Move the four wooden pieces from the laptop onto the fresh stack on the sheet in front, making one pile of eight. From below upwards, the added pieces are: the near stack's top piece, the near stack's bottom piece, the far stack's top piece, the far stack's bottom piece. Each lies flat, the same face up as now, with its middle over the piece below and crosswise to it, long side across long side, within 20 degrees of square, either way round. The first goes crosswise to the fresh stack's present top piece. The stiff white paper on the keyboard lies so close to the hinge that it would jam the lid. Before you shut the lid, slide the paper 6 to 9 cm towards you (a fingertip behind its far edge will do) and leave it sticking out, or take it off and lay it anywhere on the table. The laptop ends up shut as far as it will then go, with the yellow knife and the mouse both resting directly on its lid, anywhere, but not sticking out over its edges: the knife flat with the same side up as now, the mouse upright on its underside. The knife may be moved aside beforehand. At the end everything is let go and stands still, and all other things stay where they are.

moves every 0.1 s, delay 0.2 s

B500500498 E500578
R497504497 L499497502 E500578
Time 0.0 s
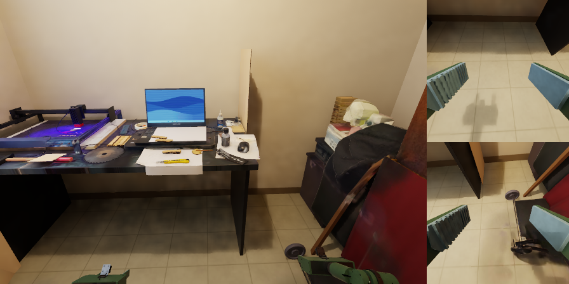C524 R596694388499570572600504498086e601657254 L400704382502566575600498500086e392658244 E500526

R497505497 L499497502 E500534
R498503498 L499499501
R498502499 L499499502
R498502499 L499498502
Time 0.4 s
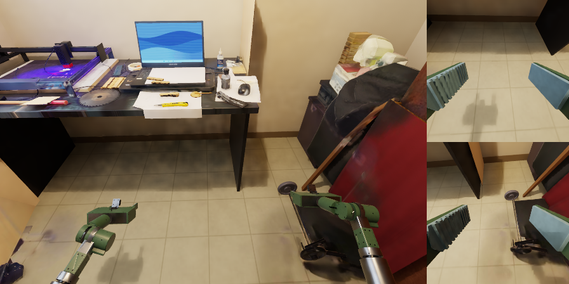C540 R602690383498570572600504499086e608654249 L406700375501566575600498501086e400655236 E500540

R498500500e498500501
R496493504499500498500e493499507
R493482510499500496500e485498516
R491471515498500495500e478496524
R491463516497502494500e471494531
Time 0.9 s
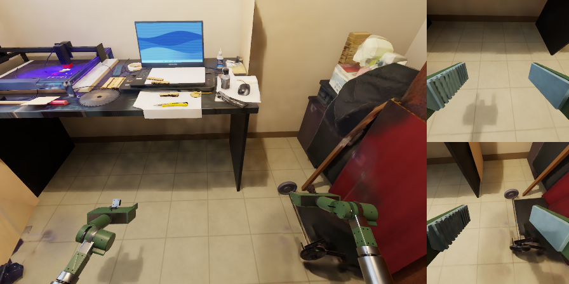C540 R602691383499571570600502499086e607654250 L406700375501566575600498501086e400655236 E500540

R491454516497503493500e466490535
R492447512496505493500e461486538
R494441507495507494500e458481541
R494437500494509496500e455476541
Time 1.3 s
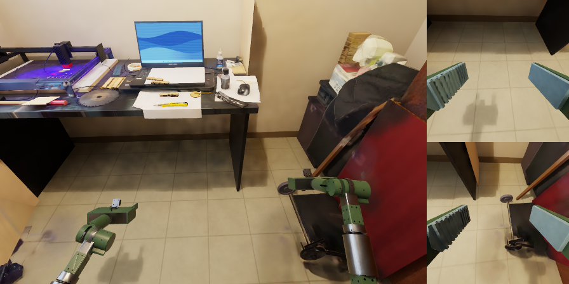C540 R598673390510574567600491495086e593650264 L406700375501566575600498501086e400655236 E500540

R494435492493511497500e454471540
R492435482493512499500e453467538
R489438473492513502500e453463533
R485442466491513505500e455460530
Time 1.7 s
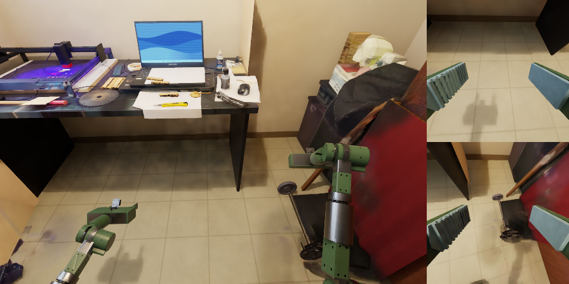C540 R597647387524579557597484482086e575639281 L406700375501566575600498501086e400655236 E500540

R480447460491513508500e457459525
R476453456491513510500e460460519
R474459456492511510500e464462514
R472465458493509510500e468465509
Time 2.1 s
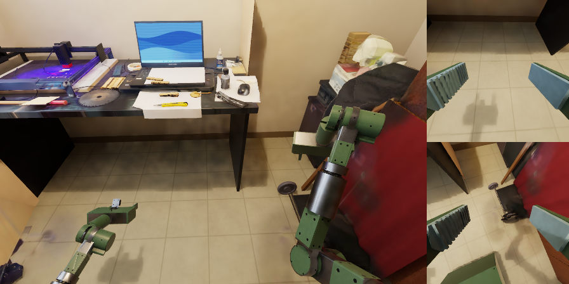C540 R591624371527588539593488465086e556624292 L406700375501566575600498501086e400655236 E500540

R472472462493508510500e473470506
R475478468494506509500e479475504
R481484476496504507500e485481502
R489490486498503505500e491489501
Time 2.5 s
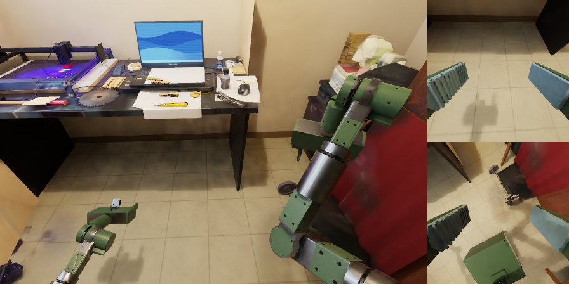C540 R581612355519594527589495454086e544611296 L406700375501566575600498501086e400655236 E500540

R496496495e497495501
hold
hold
hold
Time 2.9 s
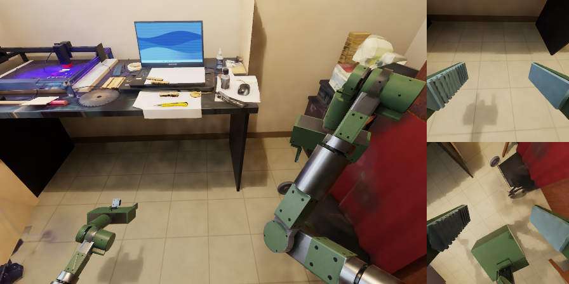C540 R576607349513596523587500450086e540606296 L406700375501566575600498501086e400655236 E500540

hold
R499494500 L500494500500500500475
R499488500 L500488500500500500475
R500485501 L500486500500500500489
R500485501 L501486500
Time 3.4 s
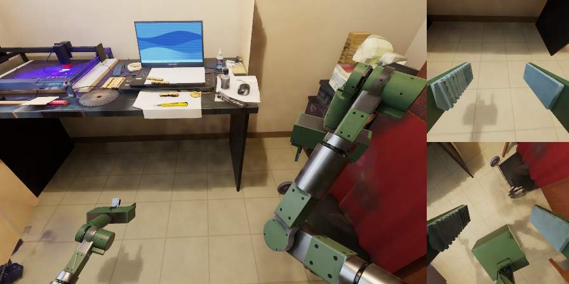C540 R576605348513596523587500450086e540605297 L406699375501566575600497501068e400655236 E500540

R500485500 L500485500
R500485500 L500484500
R500485500 L500484500
R500490500 L500491500
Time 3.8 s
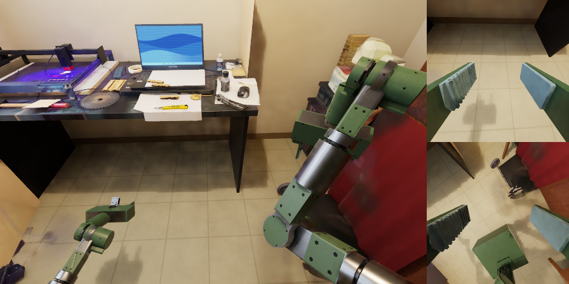C540 R572604350513596523586500450086e536604300 L402698377501566575600497501062e395655239 E500540

R500490500 L500491500
R500487500 L500487500
R500485500 L500484500
R500485500 L500484500
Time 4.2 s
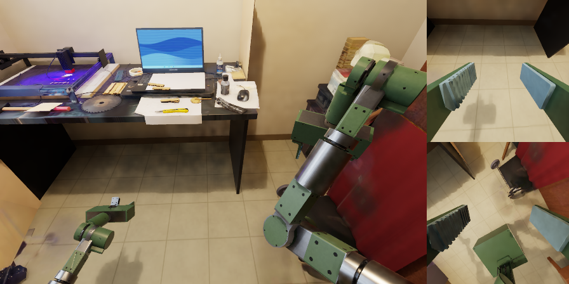C540 R573607352513596523586500450086e537606301 L403700378501566575600497501062e396658240 E500540

R500484500 L500485500
R500484500 L500485500
R500485500 L500484500
R500491500 L500490500
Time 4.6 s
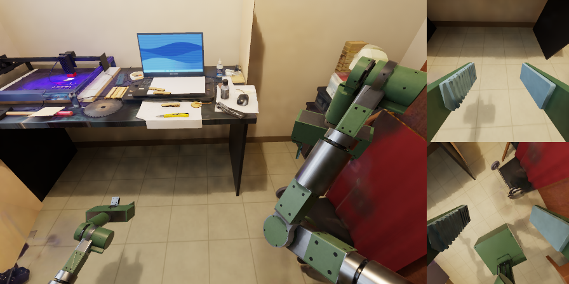C540 R572606353513596523586500449086e536606303 L402699381501566575600497501062e394657242 E500540

R500490500 L500491500
R500487500 L500488500
R500485499 L500484500
R500484500 L500484500
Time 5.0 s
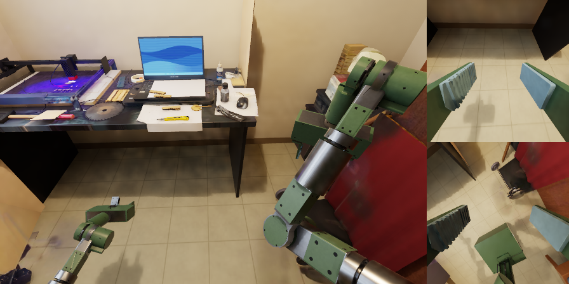C540 R572603353513596523587500450086e536603302 L401696379501566575600497502062e395654241 E500540

R500484500 L500485500
R500485500 L500485500
R501487501501500499500 L500486500
R501493501 L500492500
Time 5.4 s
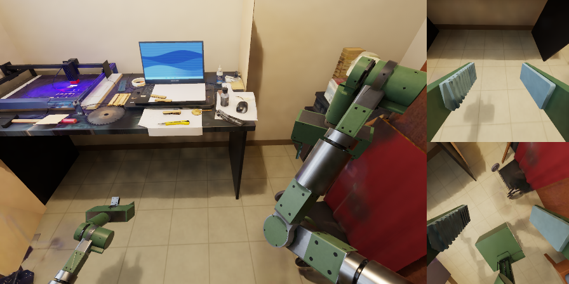C540 R567605354513596523586500449086e531605303 L397699381501566575600497501062e390657243 E500540

R500498500 L500498500
hold
hold
hold
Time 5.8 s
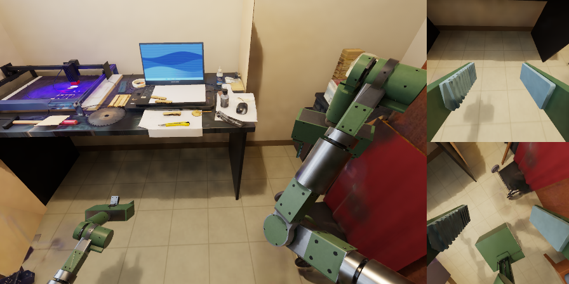C540 R574605350514596524586500450086e538605300 L404698376501566575600497501062e397657239 E500540

L504498502e500499503
L515493509499503498500e501498513
L530485519497506496500e502497528
L545477527496509495500e503494542
L558467531495513495500e503490553
L569458530494517496500e504484562
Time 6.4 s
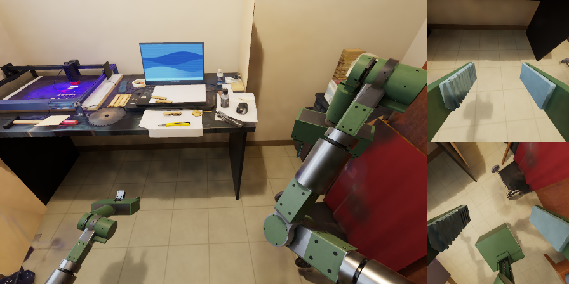C540 R574605350514596524586500450086e538605300 L413694382508568573600493495062e398656247 E500540

L577447526493521497500e505477570
L581438517493526499500e506469574
L579431507493529502500e506460576
L572427495493531506500e507451575
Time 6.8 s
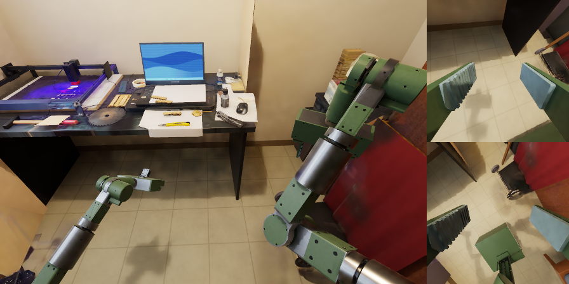C540 R574605350514596524586500450086e538605300 L443677392531575559594487469062e399648273 E500540

L562424483494534510500e507443572
L548425473495535513500e507436566
L531428466496534516500e506432558
L515432462497532519500e506429550
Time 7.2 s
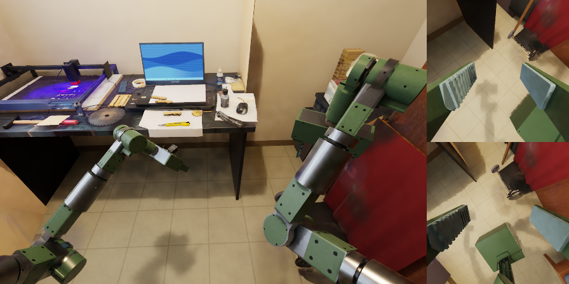C540 R574605350514596524586500450086e538605300 L470651389544583535574489434062e401632300 E500540

L502437462497530521500e507428542
L491442465497527521500e507430533
L484447469498523520500e506436525
L481453474498519518500e504444518
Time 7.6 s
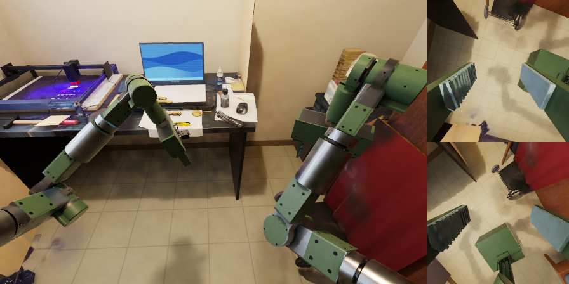C540 R574605350514596524586500450086e538605300 L478624373531595509536498407062e404603322 E500540

L481461480499515515500e504453512
L485471486499511512500e503465507
L491482492499506507500e502479504
L497492497500502502500e501492501
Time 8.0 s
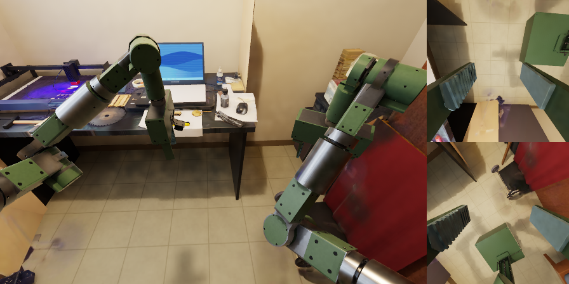C540 R574605350514596524586500450086e538605300 L470605361506600500507500400062e406580330 E500540

L499498500
hold
hold
hold
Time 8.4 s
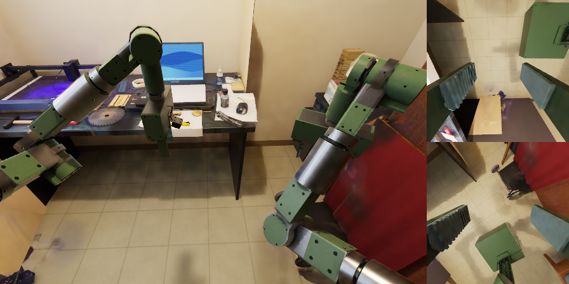C540 R574605350514596524586500450086e538605300 L468601359500600499502499400062e406575331 E500540

B505501500
B509502501
B514503501
B518503501
B519504501
B519504501
B519504501
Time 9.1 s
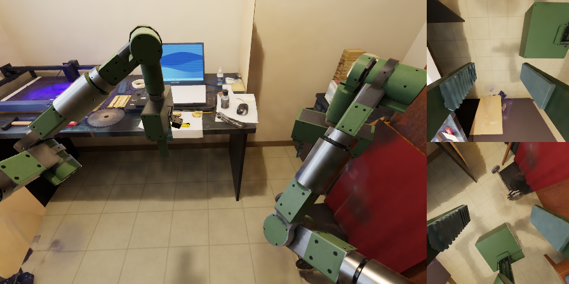C540 R573605352514596523586500449086e536605302 L467600362500600499500499400062e405574335 E500540

B519504500
B519504500
B519505501
B519505501
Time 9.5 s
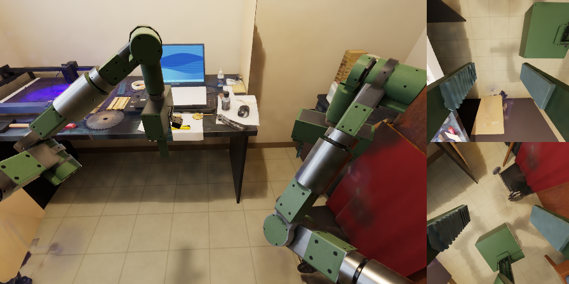C539 R575601354514596523586500449086e538602304 L469597364500600499500499400062e407571336 E500540

B519505501
B519504501
B519504501
B519504501
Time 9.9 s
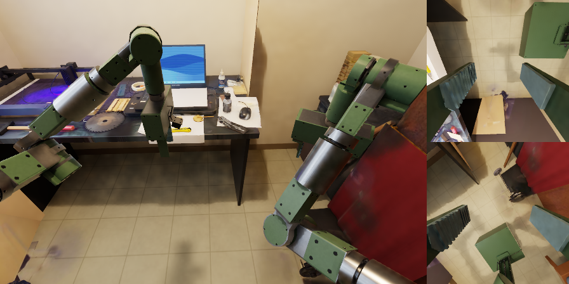C540 R573604357514596523585500447086e536604307 L467599368500600499499499400062e405573342 E500540

B519504501
B519505501
B519505501
B519505501
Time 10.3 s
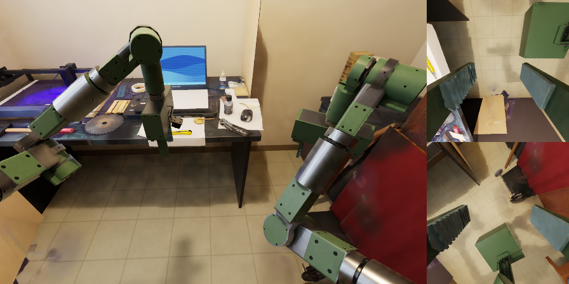C540 R573604354514596524586500450086e537604304 L467599363500600499502499400062e405573335 E500540

B519504501
B519504501
B519504501
B519504501
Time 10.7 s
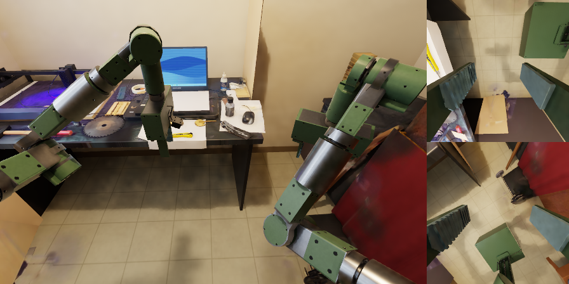C540 R571604352514596524586500449086e535604301 L465600361500600499501499400062e403574334 E500540

B519504501
B519504501
B519505501
B519505501
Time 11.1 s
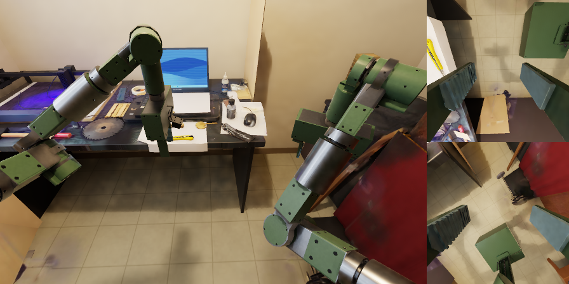C540 R572603353514596524586500450086e536604303 L466599362500600499501499400062e404573334 E500540

B519505501
B519504501
B519504501
B519504501
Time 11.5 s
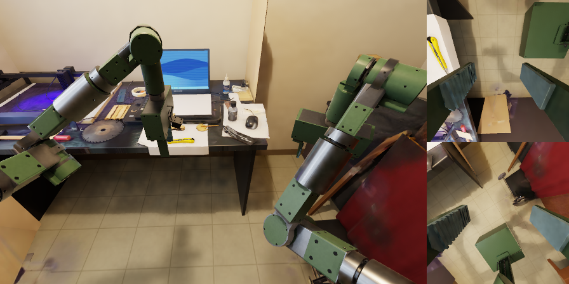C540 R572604354514596524587500450086e536604304 L466600363500600499502499400062e404574335 E500540

B519504501
B519505501
B519505501
B519505501
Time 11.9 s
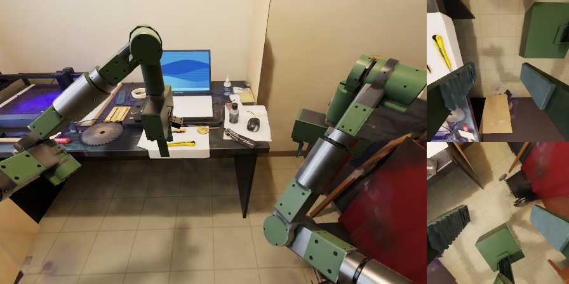C540 R573602355514596524586500450086e537602305 L467598364500600499501499400062e405571336 E500540

B519504501
B519504501
B519504501
B519504501
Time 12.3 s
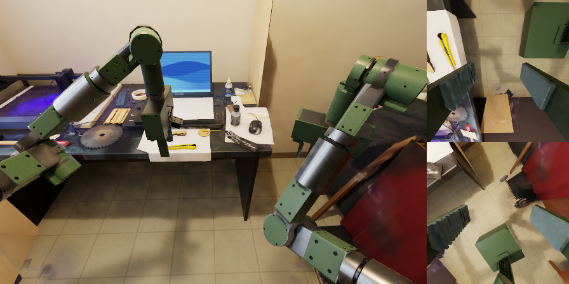C540 R573604352514596524586500449086e537605302 L467600362500600499501499400062e405574334 E500540

B519504501
B519504501
B519505501
B519505501
